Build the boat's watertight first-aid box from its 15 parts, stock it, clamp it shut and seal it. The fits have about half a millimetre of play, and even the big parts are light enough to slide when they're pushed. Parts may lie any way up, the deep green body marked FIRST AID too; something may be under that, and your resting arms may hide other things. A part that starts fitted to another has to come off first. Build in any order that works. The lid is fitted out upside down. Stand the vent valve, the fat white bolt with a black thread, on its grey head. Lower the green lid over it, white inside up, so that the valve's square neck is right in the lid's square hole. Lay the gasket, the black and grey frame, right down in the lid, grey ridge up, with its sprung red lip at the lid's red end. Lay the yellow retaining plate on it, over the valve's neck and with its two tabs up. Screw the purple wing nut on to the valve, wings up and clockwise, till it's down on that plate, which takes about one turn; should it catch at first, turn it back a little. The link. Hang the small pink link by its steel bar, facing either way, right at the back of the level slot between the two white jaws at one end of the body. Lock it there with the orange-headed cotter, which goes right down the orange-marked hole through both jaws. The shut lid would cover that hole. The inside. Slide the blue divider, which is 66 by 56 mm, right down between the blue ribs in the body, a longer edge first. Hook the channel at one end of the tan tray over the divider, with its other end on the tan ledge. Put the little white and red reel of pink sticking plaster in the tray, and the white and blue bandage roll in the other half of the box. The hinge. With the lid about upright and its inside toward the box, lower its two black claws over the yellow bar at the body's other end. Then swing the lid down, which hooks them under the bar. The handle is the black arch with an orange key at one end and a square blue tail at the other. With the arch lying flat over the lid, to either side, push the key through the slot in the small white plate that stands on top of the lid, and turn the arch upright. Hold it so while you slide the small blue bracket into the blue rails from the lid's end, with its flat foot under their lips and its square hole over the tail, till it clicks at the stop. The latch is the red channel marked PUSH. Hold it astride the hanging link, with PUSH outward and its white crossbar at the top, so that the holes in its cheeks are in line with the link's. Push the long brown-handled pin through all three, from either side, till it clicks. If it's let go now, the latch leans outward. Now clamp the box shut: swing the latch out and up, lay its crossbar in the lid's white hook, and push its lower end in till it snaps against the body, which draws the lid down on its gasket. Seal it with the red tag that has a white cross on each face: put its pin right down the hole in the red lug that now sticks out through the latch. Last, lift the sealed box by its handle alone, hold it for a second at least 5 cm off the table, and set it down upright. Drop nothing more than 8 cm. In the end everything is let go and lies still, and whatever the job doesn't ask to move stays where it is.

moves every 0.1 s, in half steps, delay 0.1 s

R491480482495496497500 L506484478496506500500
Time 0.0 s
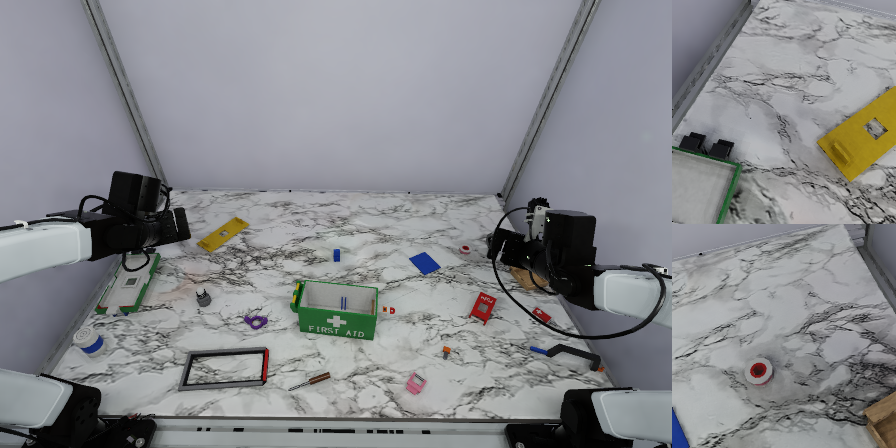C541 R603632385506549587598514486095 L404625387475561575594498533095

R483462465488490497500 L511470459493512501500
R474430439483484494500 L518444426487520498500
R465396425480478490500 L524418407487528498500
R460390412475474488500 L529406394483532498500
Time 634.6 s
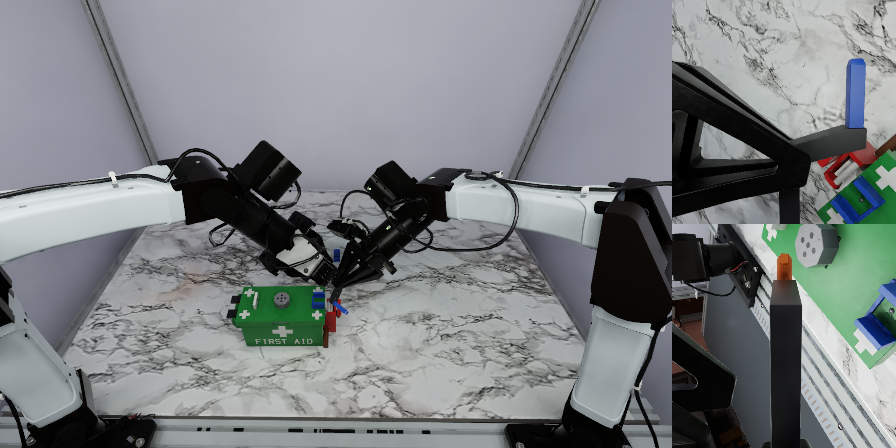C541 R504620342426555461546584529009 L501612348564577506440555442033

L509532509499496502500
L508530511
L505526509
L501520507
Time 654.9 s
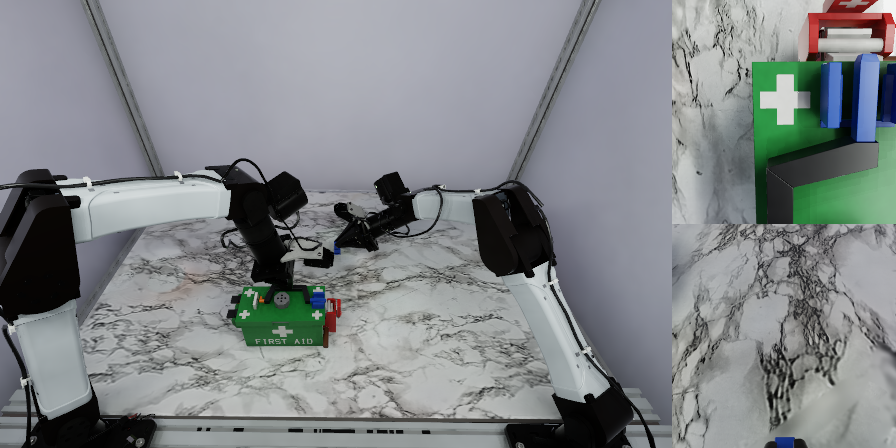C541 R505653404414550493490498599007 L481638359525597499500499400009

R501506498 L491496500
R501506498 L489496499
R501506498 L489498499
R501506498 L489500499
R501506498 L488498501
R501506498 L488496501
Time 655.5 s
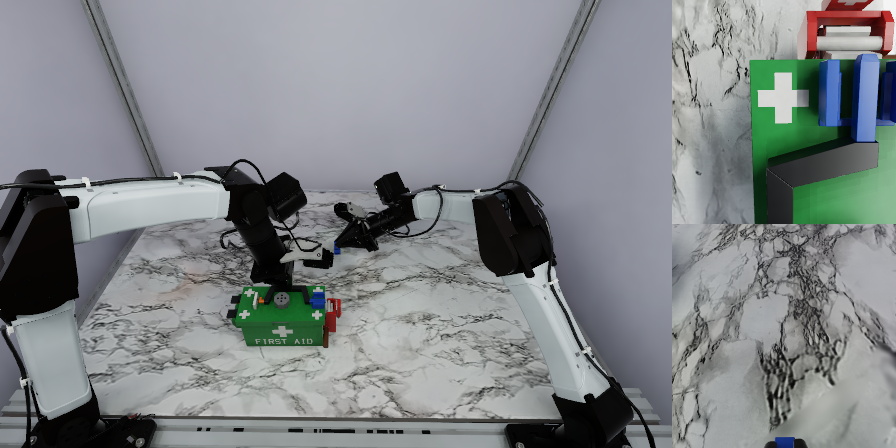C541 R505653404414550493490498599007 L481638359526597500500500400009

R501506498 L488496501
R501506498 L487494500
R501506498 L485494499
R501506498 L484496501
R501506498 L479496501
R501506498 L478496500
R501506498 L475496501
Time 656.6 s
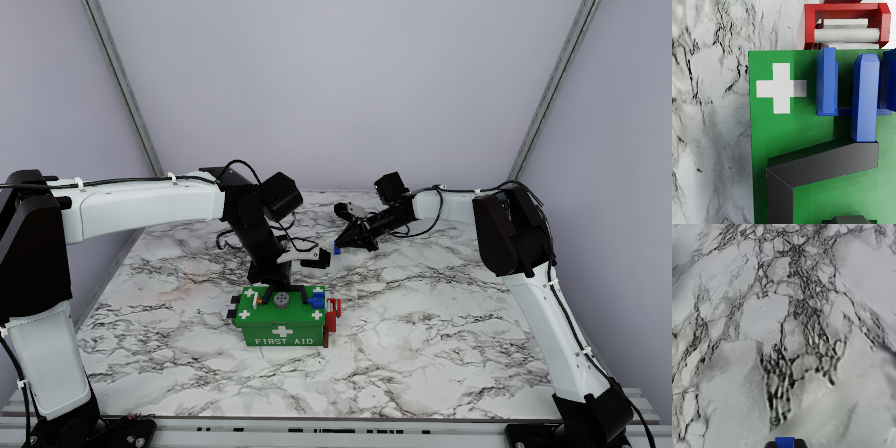C541 R505653404414550493490498599007 L480638359527596500499500400009

R501504498 L478498500
R501504498 L478498500
L479498501
L485500499
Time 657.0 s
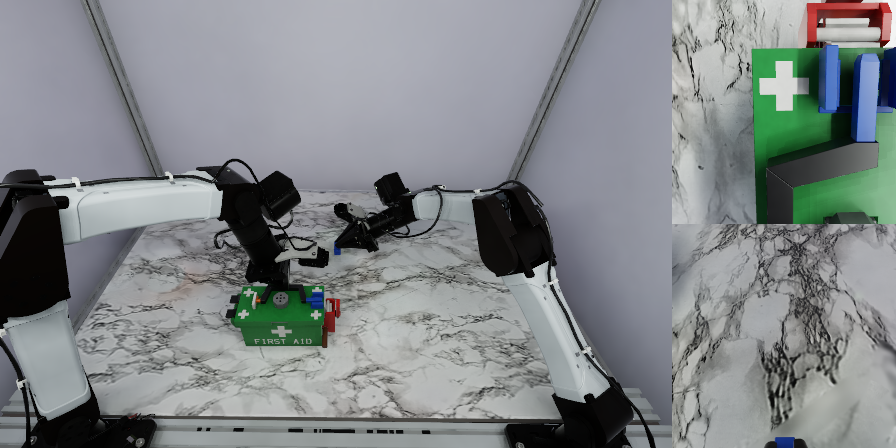C541 R505653404414550493490498600007 L478637359527596500500500400009

L496498498
L502498496
L502498496
L504498497
L504498497
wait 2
L501496498511500501492
L500492500520500501492
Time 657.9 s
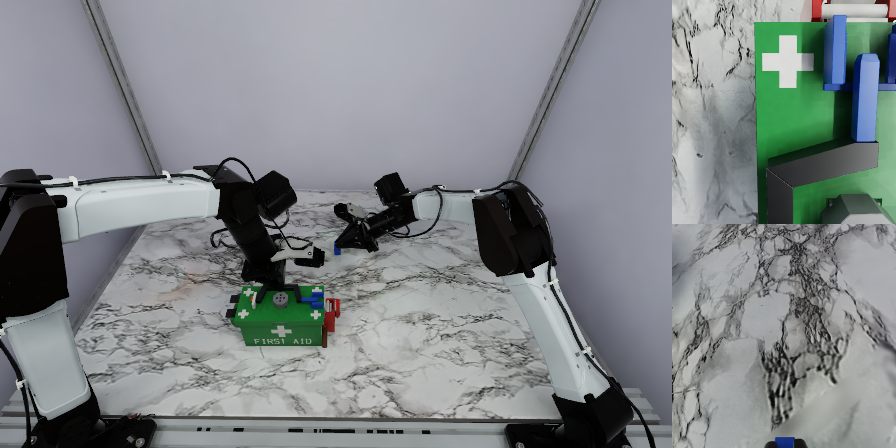C541 R505653404414550493490498600007 L477638359526597499500499400009

L498490499533500500492
L501488503540498499492
L503486508545496499492
L508484511546496497492
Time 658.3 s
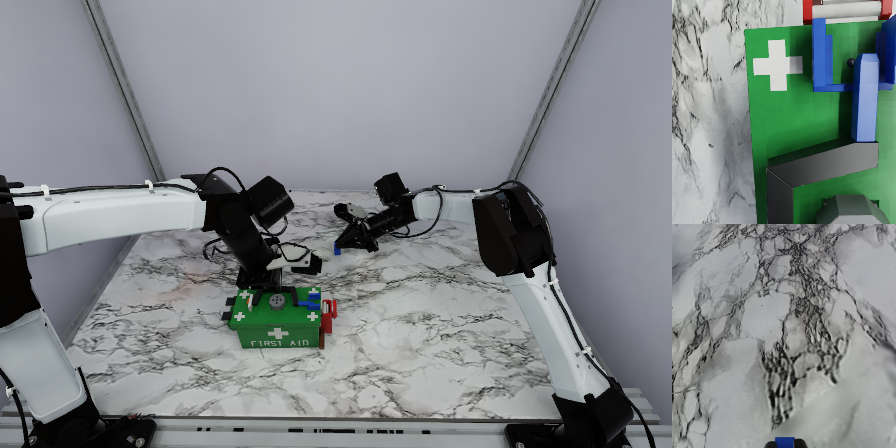C541 R505653404414550492490498600007 L475636357525596513498514401009

L511484514548494497492
L510486516548494497492
L511486514548494497492
L511486514548494497492
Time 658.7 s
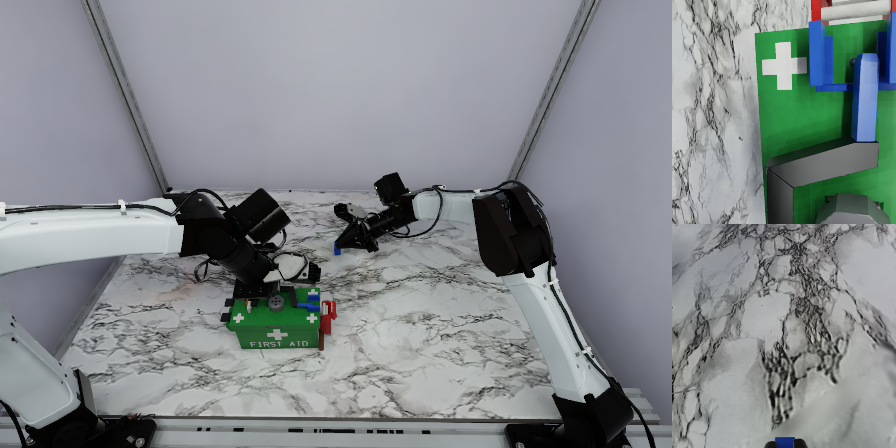C541 R505653404414550492490498600007 L475634356525591533497534406009

L511486514550494497492
L510486511550494497492
L511486510550494497492
L511488510550496497492
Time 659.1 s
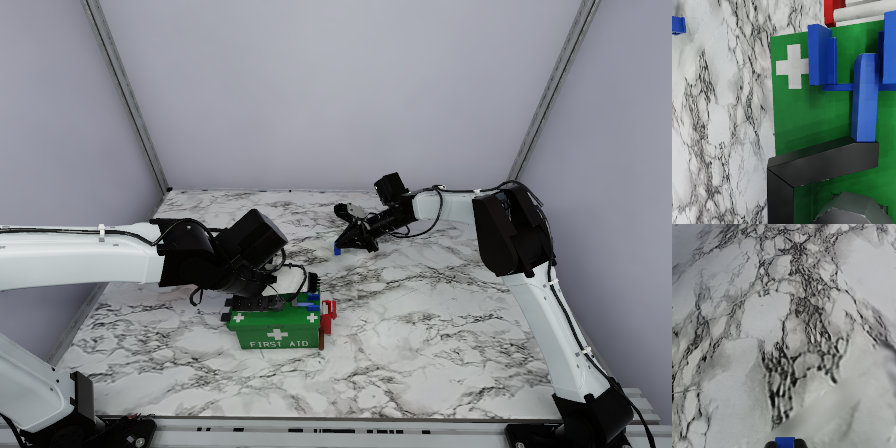C541 R505653404414550492490498600007 L475632355525581553498555416009

L511488510550496497492
L512488508550496497492
L513488506550496497492
L513488506552496498492
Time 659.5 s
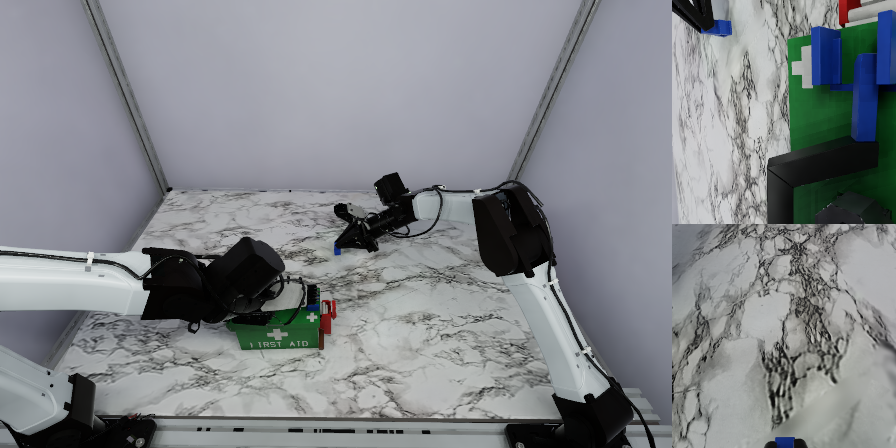C541 R505653404414550492490498600007 L475631353525567570499572431009

L512490503550498497492
L512490503550498497492
R494476486 L512490503550498497492
R486450473499502497494 L513492502550496497492
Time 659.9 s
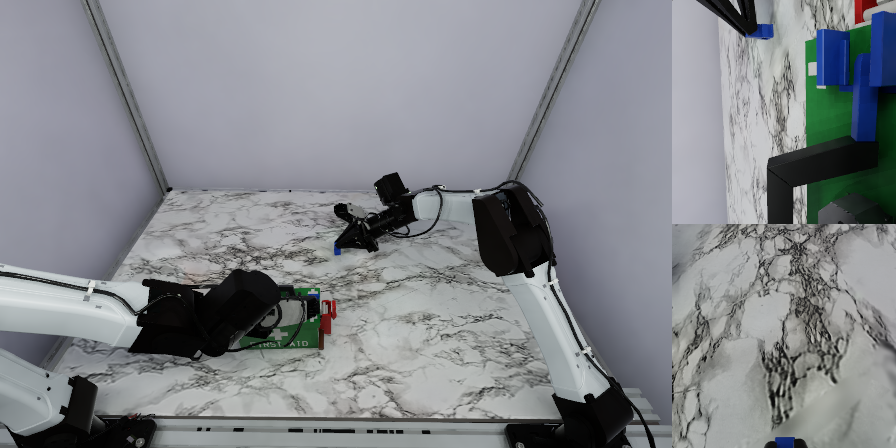C541 R505654403414550492490498600007 L475630352525549583499586449009

R488448474 L513492504538496498492
R483410472506502501494 L513494506534496499492
R474382466512500503494 L511494505530496497492
R473372454510500503494 L510496503533496496492
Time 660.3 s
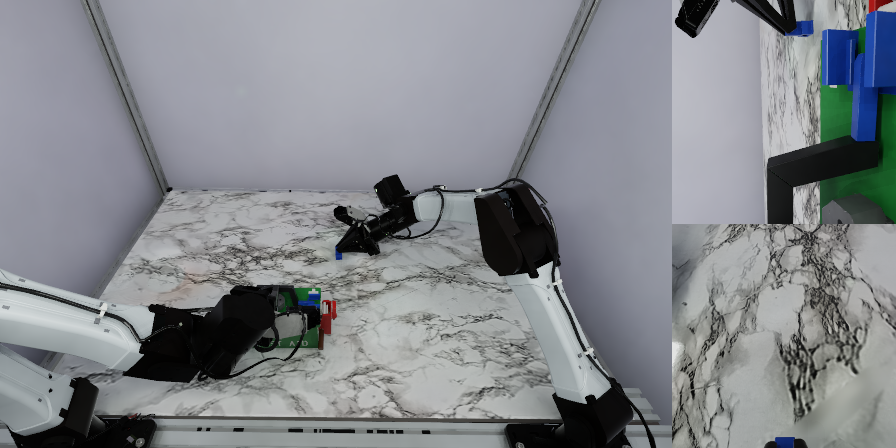C541 R505653400415552491492503600007 L476629351525534591498594465009

R476394466510500503494 L511496501524496496492
R481406457508502502494 L511496501524496496492
R485418448506504501494 L511496501521498497492
R485418435504504500494 L510498498526498497492
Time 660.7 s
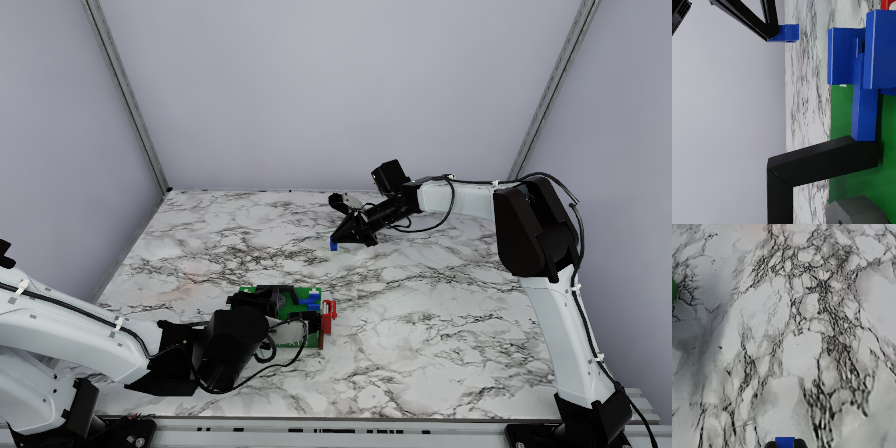C541 R503641392416553492492502600007 L476629350524522595498598478009

R481418456510504503494 L510496498520500496492
R480412455513504506494 L510496498520500496492
R485418448513506506494 L510496498518500495492
R488426432511506505494 L511498496520500496492
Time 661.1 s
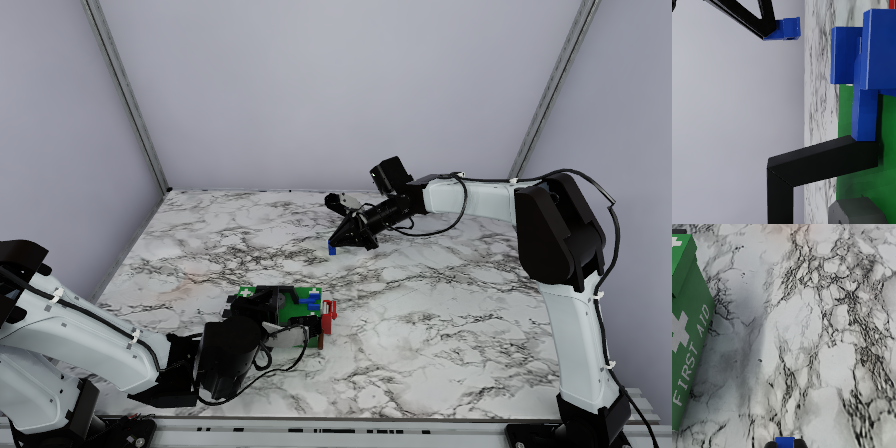C541 R502634383417554492493504600007 L476629349524513596498599487009

R484428450514504507494 L510496498516500494492
R484428450515504510494 L509496495515502496492
R492436447514506511494 L509498495515502496492
R500446431513508511494 L509498495516502494492
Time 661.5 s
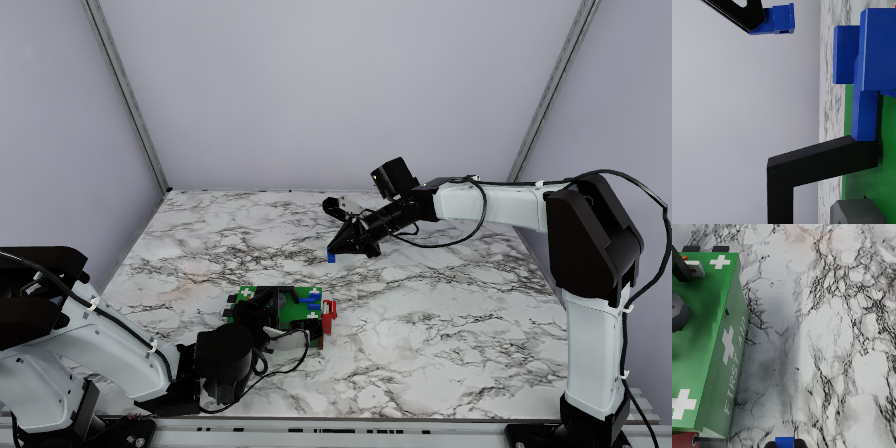C541 R501629373417555493493503600007 L476629349523507597498600493009

R500454422514506511494 L509496495512502494492
R496458425517506515494 L506496496509502495492
R497468437517508515494 L505498498504502495492
R496472462515508514494 L505498498503502495492
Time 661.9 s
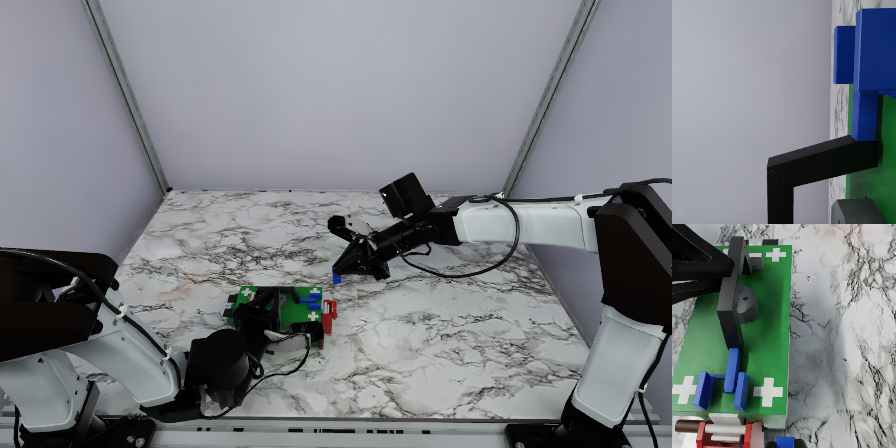C541 R504630358417555493495504600007 L476629349523503597497600498009

R492476479515508514494 L505498498503502495492
R489478490515506514494 L505498498503502495492
R492484489515506514494 L505498498501502494492
R490480489515504514494 L505498498
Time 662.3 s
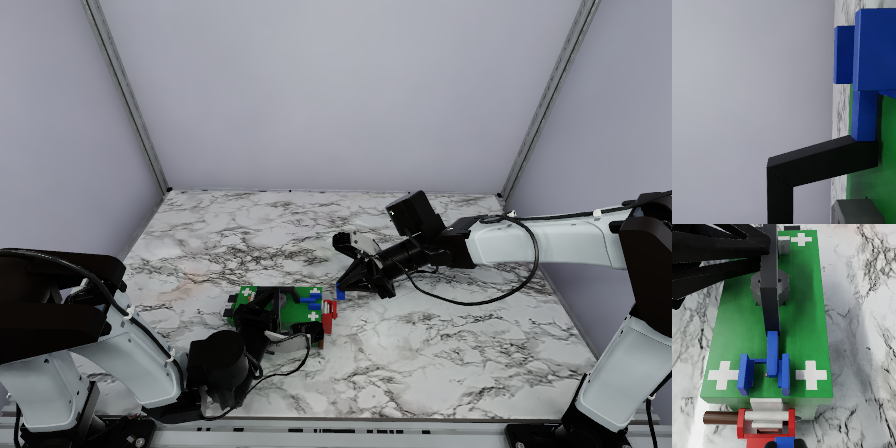C541 R506633352416555496497504600007 L476629349523501597498600499009

R487472494515504514494 L505498498
R481466502515502514494 L504498500
R475464506515502514494 L503498499
R473470505514500513494 L504498500
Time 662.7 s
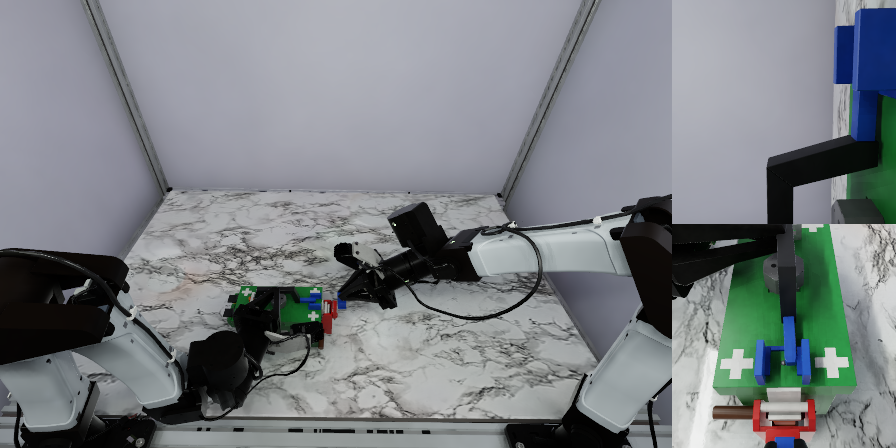C541 R506635349416554497498503600007 L476629349523501597498600499009

R471476504511500510494 L503498499
R471484504509500509494 L503498499
R471482504509500509494 L503498499
R473482505509500509494 L503498499
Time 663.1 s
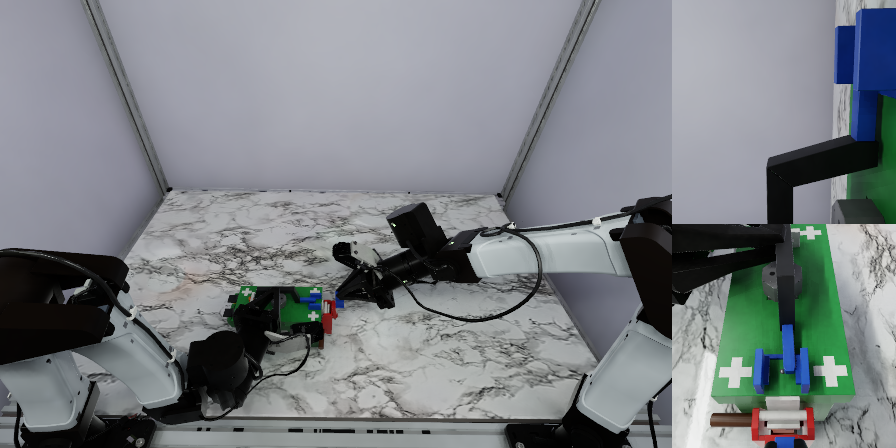C541 R505635349416554498499503600007 L476629349523501597498600499009

R472480502511498510494 L504498500
R474480503511498510494 L504498500
R474480503511498510494 L503498499
R474480503511496510494 L504498500
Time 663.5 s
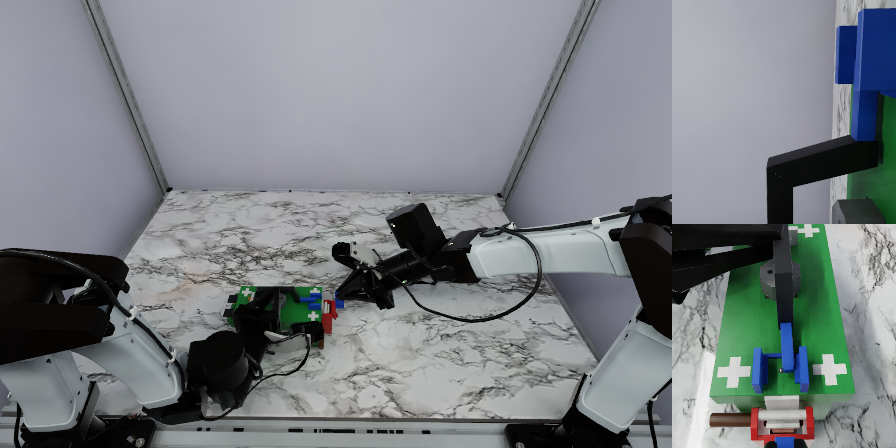C541 R505635350416554498500503600007 L476629349523501597499600499009

R474480503511496510494 L505498498
R477480502509496509494 L505498498
R479480501509496509494 L507498499
R479480501509496509494 L507498499
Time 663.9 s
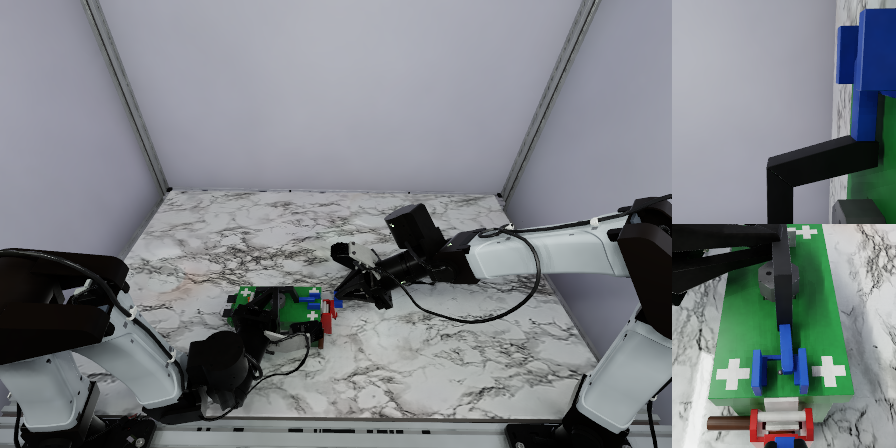C541 R504635350416554499500502600007 L476629349522501598499600499009

R479480501509496509494 L507498499
R479480501509496509494 L507498499
R479480501509496509494 L507498499
R479480501509496509494 L507498499
R479480501509496509494 L507498499
R479480501509496509494 L507498499
R481480502507496508494 L507498499
R481480502507496508494 L505498498
R494490504505498504494 L501498498
R508500506500502500494 L496498498
R513500504 L496498498502504501492
R518498504 L495498497502506501492
R518490504505500504494 L496498498502506501492
R516480503507500508494 L496498498
R509468500508500511494 L496500500
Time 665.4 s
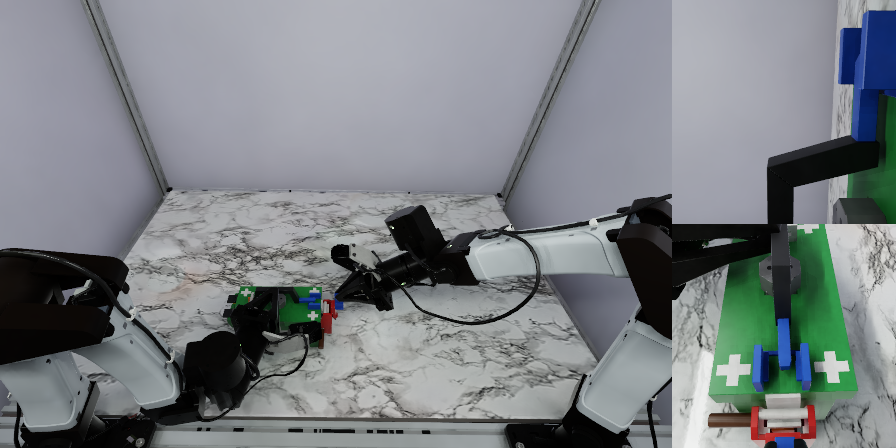C541 R505636349416554499500502600007 L476629348524501597501600499009

R501456498510498511494 L493500501
R490452502508498511494 L493500501
R482454505508500511494 L492500503
R478454505508500511494 L492500503
